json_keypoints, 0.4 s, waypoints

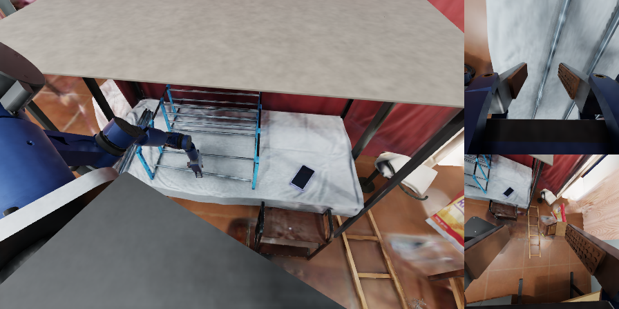R 285 -444 946, 54 0 -84, 47 -83 30, 75. L 486 520 79, 21 8 -97, 81 55 22, 47. Base. Head 31 52. Camera 14 31 1073, 52 32 -79, 52 -85 0
{"right": {"points": [219.7, -444.0, 1046.4, 262.8, -404.5, 931.3, 307.2, -483.6, 960.2]}, "left": {"points": [460.8, 511.4, 195.9, 513.1, 538.8, 86.3, 459.4, 502.1, 71.8]}, "base": [0.0, 0.0, 0.000], "head": [0.547, 0.910]}

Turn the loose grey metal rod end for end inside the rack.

{"right": {"points": [220.1, -443.6, 1046.7, 263.1, -404.0, 931.6, 307.6, -483.1, 960.5]}, "left": {"points": [466.9, 518.1, 190.1, 520.3, 543.7, 80.6, 464.8, 511.5, 65.9]}, "base": [-0.2, -0.1, -0.001], "head": [0.546, 0.910]}
